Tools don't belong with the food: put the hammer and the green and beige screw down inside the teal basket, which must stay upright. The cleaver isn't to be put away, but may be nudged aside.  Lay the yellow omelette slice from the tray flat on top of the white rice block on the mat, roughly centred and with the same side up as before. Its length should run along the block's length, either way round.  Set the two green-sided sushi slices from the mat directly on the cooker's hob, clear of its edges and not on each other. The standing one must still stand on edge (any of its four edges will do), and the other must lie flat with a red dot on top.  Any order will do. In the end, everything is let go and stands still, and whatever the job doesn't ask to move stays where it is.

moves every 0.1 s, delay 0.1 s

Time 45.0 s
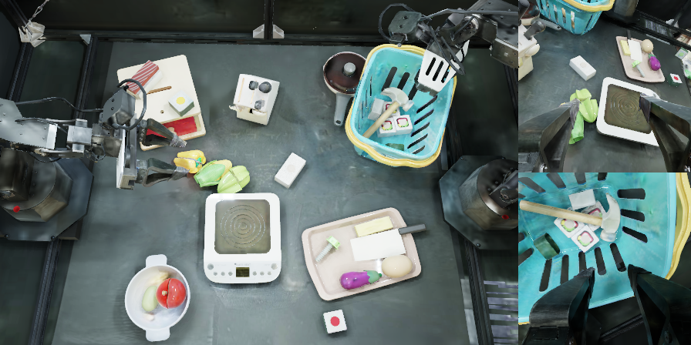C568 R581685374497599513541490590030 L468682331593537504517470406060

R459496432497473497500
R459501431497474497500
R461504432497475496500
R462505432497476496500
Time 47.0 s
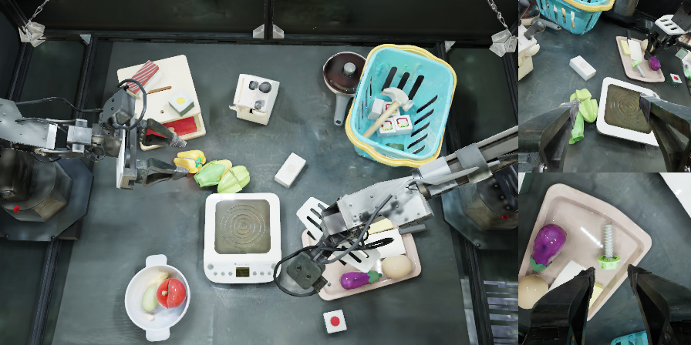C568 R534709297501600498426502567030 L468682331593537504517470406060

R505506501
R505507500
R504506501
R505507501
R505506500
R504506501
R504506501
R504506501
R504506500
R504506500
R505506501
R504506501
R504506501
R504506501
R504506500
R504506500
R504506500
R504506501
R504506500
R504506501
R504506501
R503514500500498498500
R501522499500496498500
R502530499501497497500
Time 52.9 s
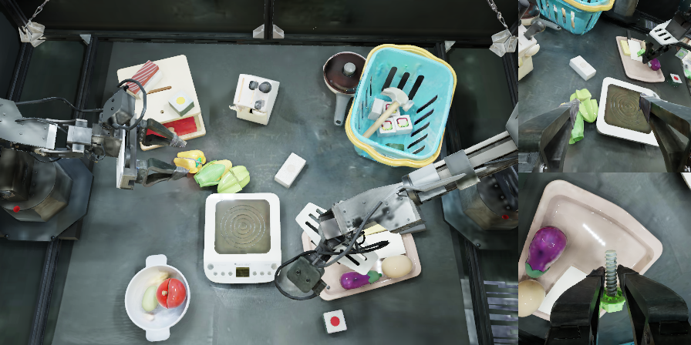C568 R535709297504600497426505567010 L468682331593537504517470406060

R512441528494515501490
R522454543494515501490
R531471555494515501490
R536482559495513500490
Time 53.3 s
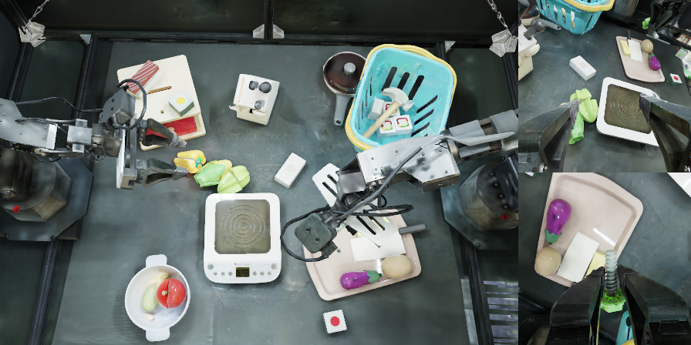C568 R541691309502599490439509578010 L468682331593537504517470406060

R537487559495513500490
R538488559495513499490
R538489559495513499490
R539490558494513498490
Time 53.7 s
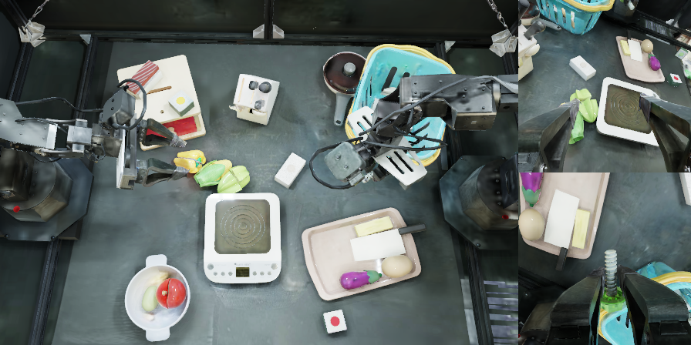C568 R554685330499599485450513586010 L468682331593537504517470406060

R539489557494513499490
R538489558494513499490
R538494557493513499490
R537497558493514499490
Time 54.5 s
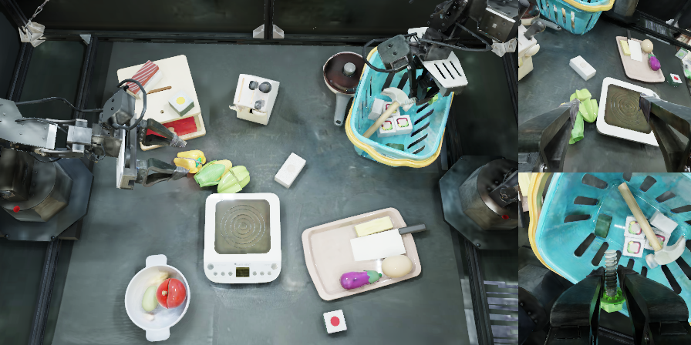C568 R577691366492596474482524595010 L468682331593537504517470406060

R501560501494510500490
R501553497494508500490
R502541497495506500490
R502533498496505499490
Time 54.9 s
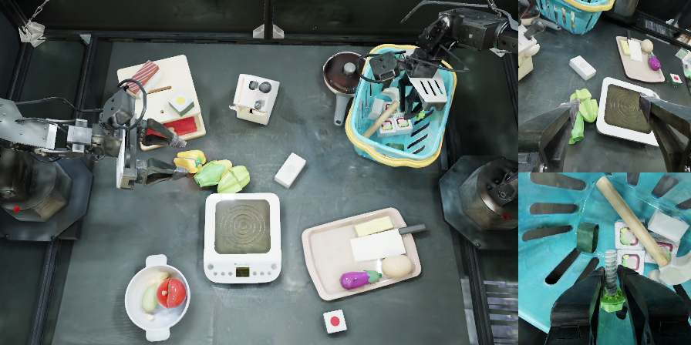C568 R577708366488595471491528595010 L468682331593537504517470406060

R502526498497503499490
R502523497497502499490
R502521497
R503521497
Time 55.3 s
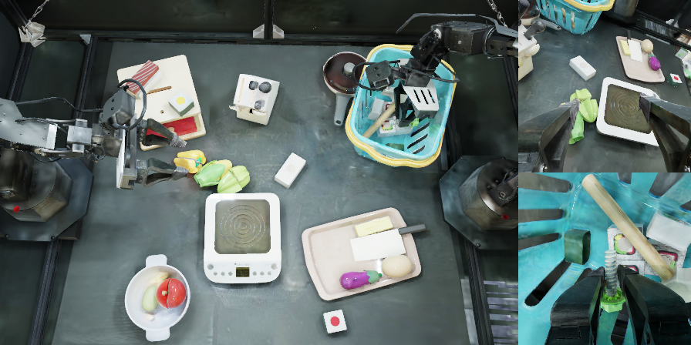C568 R577715367488595470493529595010 L468682331593537504517470406060

R503515496
R503509496
R503505497
R503505496
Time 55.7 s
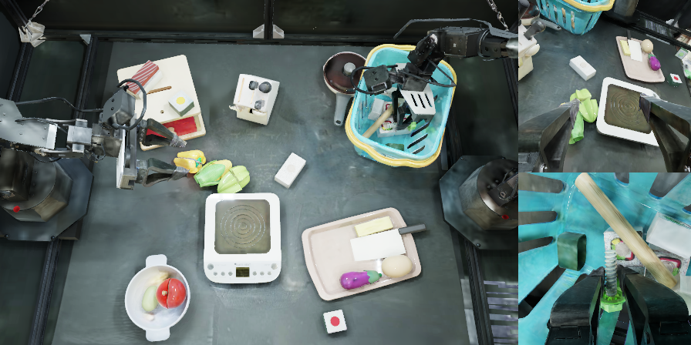C568 R577718366488595470494529595010 L468682331593537504517470406060

R503505496
R503505496
R504505496
R504505496
R503505496
R503505497
R504505496
R504505496
R503505497
R503505497
R504505496
R504505496
R503505497
R503505497
R504505496
R503505496
R504505496
R504505496
R503505496
R504505496
R503505497
R503505497
R504504497
R504504497
R504504497498500499517
R504504497498500499517
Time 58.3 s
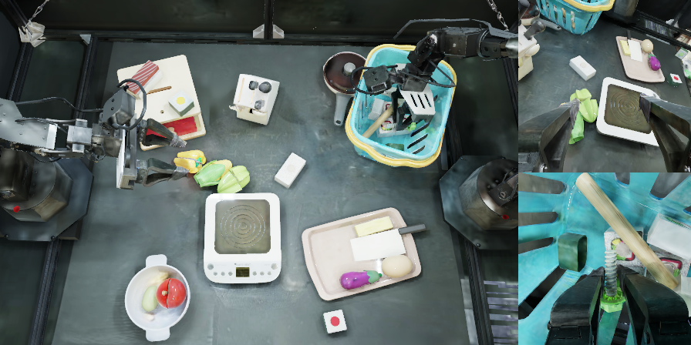C568 R577718366488595470494530595012 L468682331593537504517470406060

R503504497498500499513
R501502499
R501502499
R501501499
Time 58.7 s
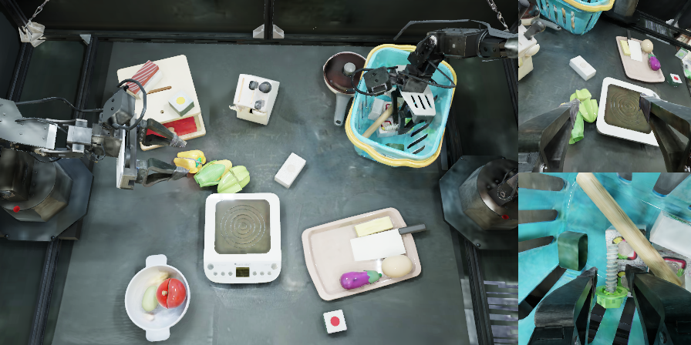C568 R577719366488594469494531595025 L468682331593537504517470406060

hold
R501488500
R501475499
R499451502502499501500
R498434504505499501500
R496424499506497500500
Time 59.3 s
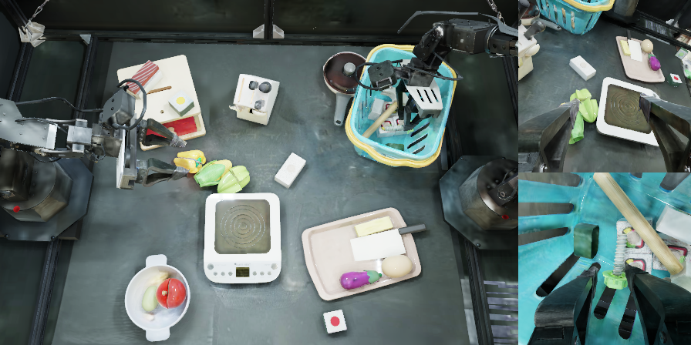C568 R578706365489594468493531595025 L468682331593537504517470406060

R494421494507496499500
R484439470508494499508
R476457450509494499508
R470478434508493499505
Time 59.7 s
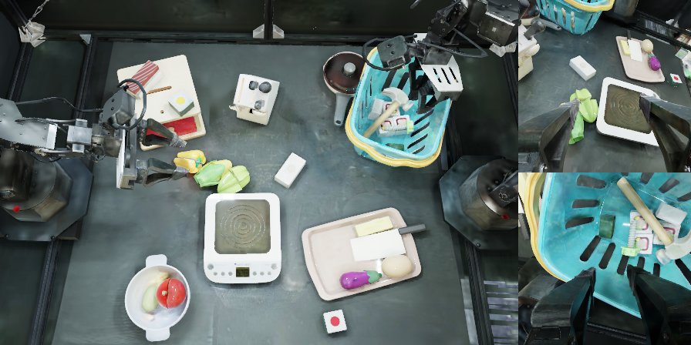C568 R574685357493597476491523597033 L468682331593537504517470406060

R470492428507493499500
R471501426506493499500
R471503426506493500500
R472511428507493499500
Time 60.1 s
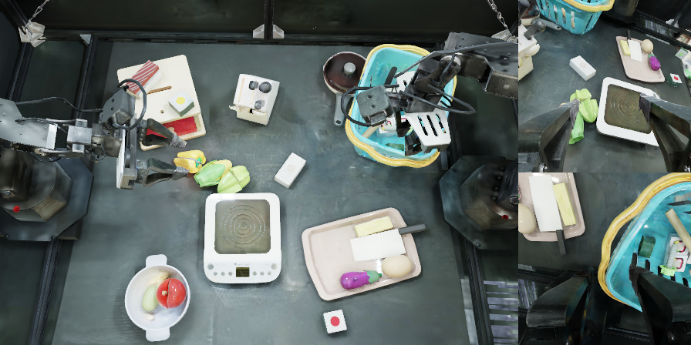C568 R564684332497599484485515598033 L468682331593537504517470406060

R472520431507493499500
R476535444507493499500
R480545458507494500500
R488548475506496499500
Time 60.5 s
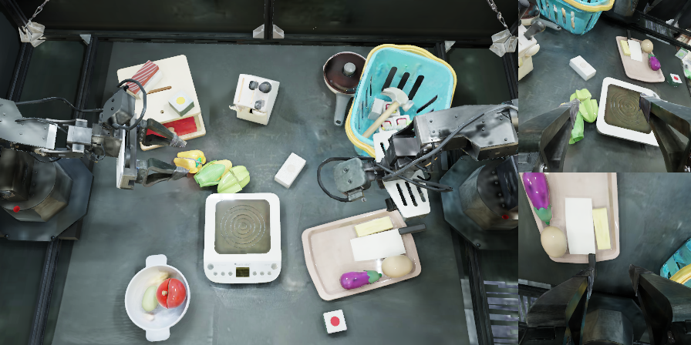C568 R556695312500600493478507597033 L468682331593537504517470406060

R493546486505496499500
R496536494503497500500
R498528497502498500500
R498515498
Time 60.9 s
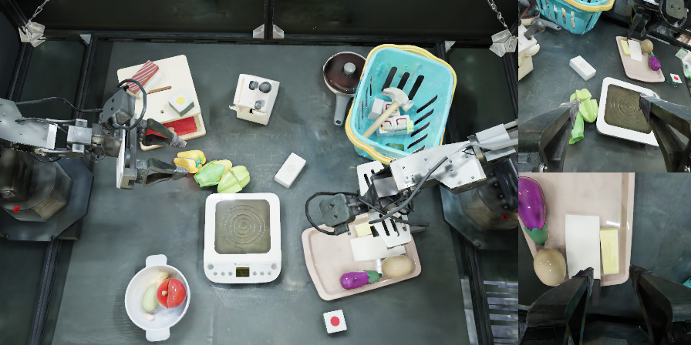C568 R554708309502600497475504597033 L468682331593537504517470406060

R499507498
R499502498
R499501497
R500501497
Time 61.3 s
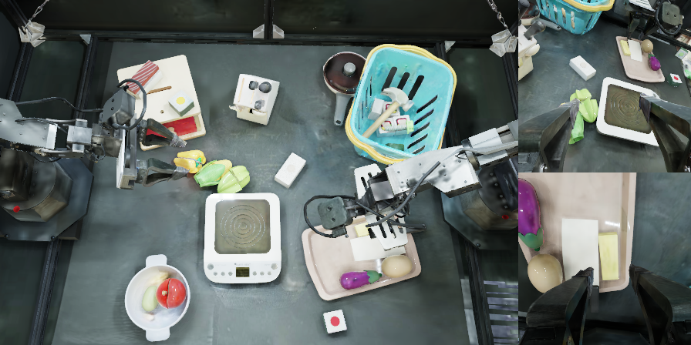C568 R554710309502600497475503597033 L468682331593537504517470406060

R500500498
hold
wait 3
R500508500
R500515501500498500500
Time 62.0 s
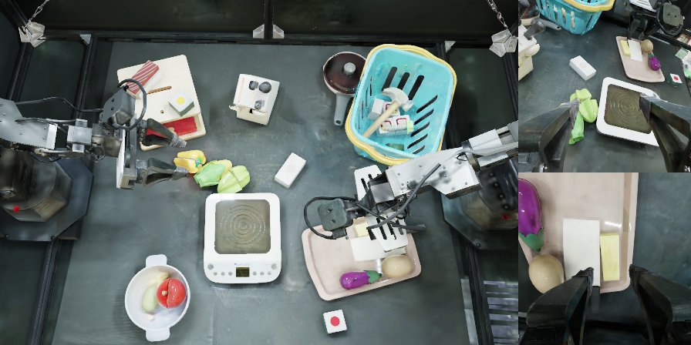C568 R554710309502600497474503597033 L468682331593537504517470406060

R500514501
R500513500
R500512501
R501512501
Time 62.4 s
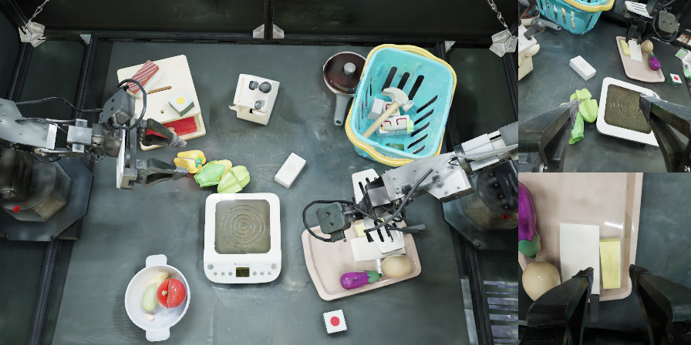C568 R554715309502600497474503596033 L468682331593537504517470406060

R500510501500498500500
R500508501
R500508501
R500508501
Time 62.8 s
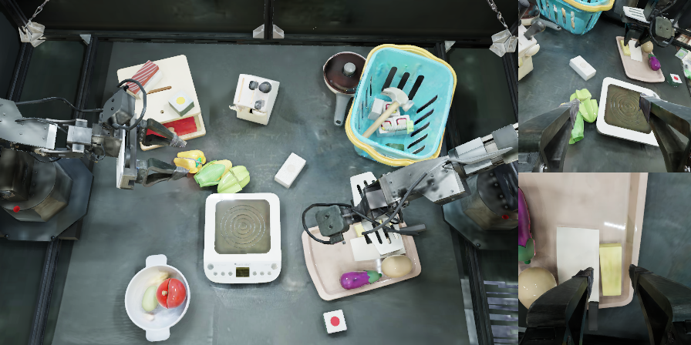C568 R554718309502600497473503596033 L468682331593537504517470406060

R500509501
R500506501
R500504502
hold
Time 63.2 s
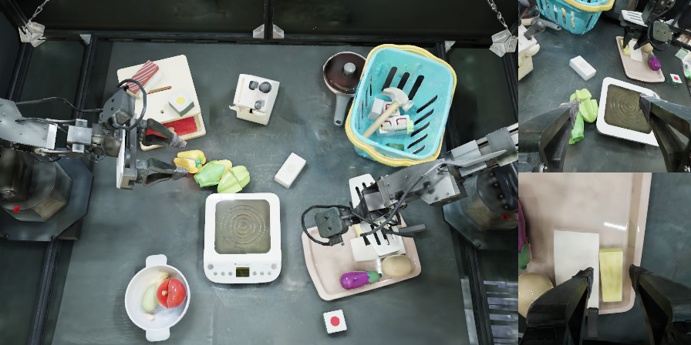C568 R554720309502600497472503596033 L468682331593537504517470406060

hold
hold
hold
hold
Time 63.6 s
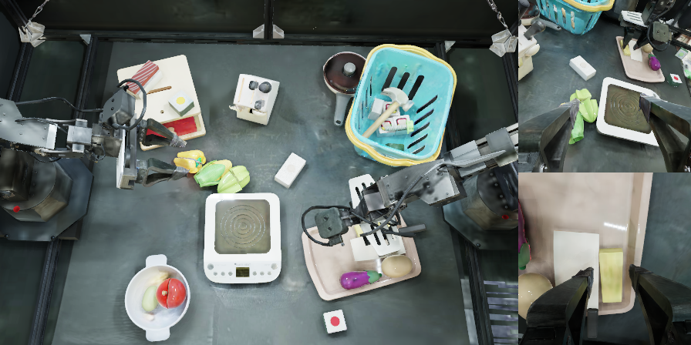C568 R554721309502600498472503596033 L468682331593537504517470406060

hold
R500503500
R500506501
R500508501
